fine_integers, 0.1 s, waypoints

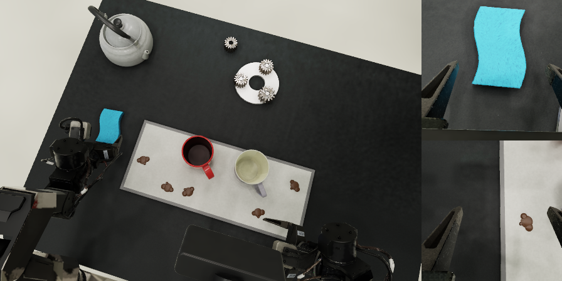R 219 -112 138, -1 74 -67, 100 0 -1, 89. L 354 385 56, 74 14 -66, 19 -98 0, 94. Camera 285 39 810, 19 6 -98, 29 -96 0
21903,-11219,13762,-17228,-17255,-7597,8945,35416,38505,5558,-27804,-2624,-12521,9376

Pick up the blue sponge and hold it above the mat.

21993,-11190,13815,-17333,-17205,-7631,9023,36089,38761,4433,-27839,-2728,-12474,8421
